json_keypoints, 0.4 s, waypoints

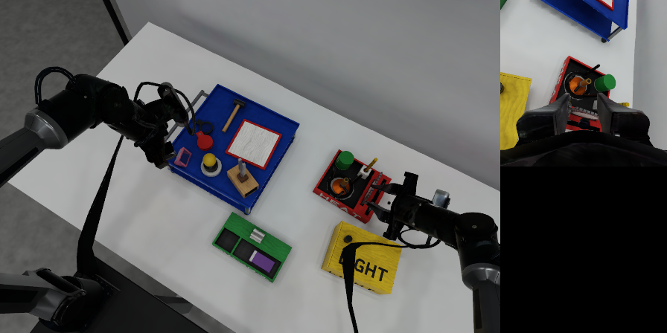R 508 -127 140, 26 64 -73, 86 19 48, 34. L 342 312 231, 25 -8 -97, 55 83 7, 47. Camera 167 1 835, 34 20 -92, 52 -86 0
{"right": {"points": [476.4, -203.8, 226.7, 484.7, -132.5, 126.9, 530.6, -122.1, 152.4]}, "left": {"points": [313.0, 321.2, 347.1, 361.0, 339.4, 233.6, 323.8, 283.8, 228.8]}}

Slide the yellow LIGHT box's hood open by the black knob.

{"right": {"points": [442.6, -184.3, 237.4, 447.8, -148.2, 119.9, 482.1, -114.7, 144.0]}, "left": {"points": [371.0, 275.1, 297.9, 412.6, 274.9, 180.3, 354.2, 240.4, 179.3]}}
